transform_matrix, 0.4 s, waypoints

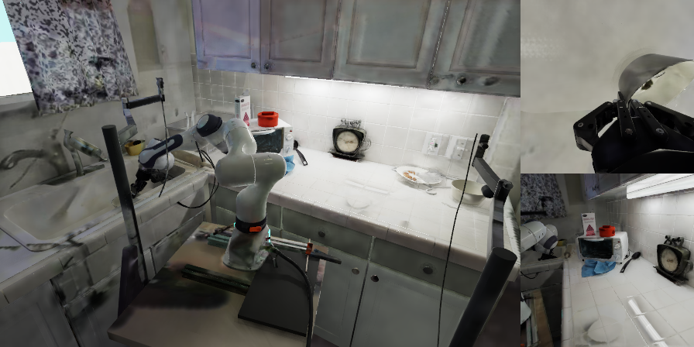R 216 752 -126, -35 39 -85, -94 -16 31, 7. Camera -877 -304 676, 86 26 -44, 29 -96 0
matrix: 0.011 -0.936 -0.352 0.216 -0.907 -0.157 0.390 0.752 -0.420 0.315 -0.851 -0.126; gripper: 0.007

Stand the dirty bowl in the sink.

matrix: -0.009 -0.937 -0.350 0.200 -0.911 -0.136 0.390 0.755 -0.413 0.322 -0.852 -0.151; gripper: 0.000
